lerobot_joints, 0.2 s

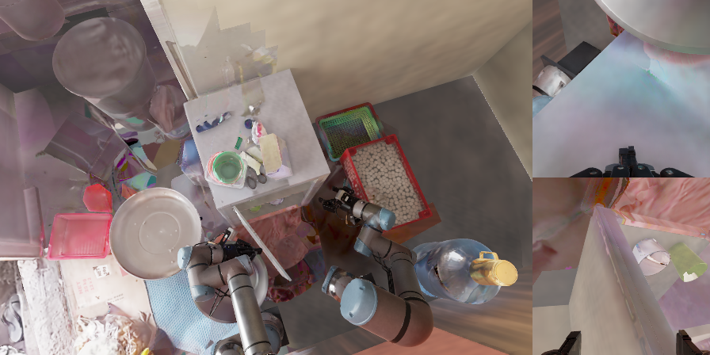R joints 46 -95 149 -158 -40 -50, 471 -209 321, 65 45 -62, -34 90 29, 87. L joints 93 -95 130 -103 -146 79, 324 150 386, -17 -84 -51, 85 14 -51, 1. Camera 266 142 1705, 25 -9 -96, -31 -95 0
{"right_j1.pos": 46.1, "right_j2.pos": -95.2, "right_j3.pos": 149.4, "right_j4.pos": -157.8, "right_j5.pos": -39.9, "right_j6.pos": -49.6, "right_grip.pos": 100, "left_j1.pos": 92.6, "left_j2.pos": -95.4, "left_j3.pos": 130.0, "left_j4.pos": -103.0, "left_j5.pos": -146.2, "left_j6.pos": 79.2, "left_grip.pos": 1}

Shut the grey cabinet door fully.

{"right_j1.pos": 46.1, "right_j2.pos": -95.2, "right_j3.pos": 149.4, "right_j4.pos": -157.9, "right_j5.pos": -39.9, "right_j6.pos": -49.6, "right_grip.pos": 100, "left_j1.pos": 90.1, "left_j2.pos": -97.1, "left_j3.pos": 133.6, "left_j4.pos": -114.0, "left_j5.pos": -147.4, "left_j6.pos": 68.7, "left_grip.pos": 1}
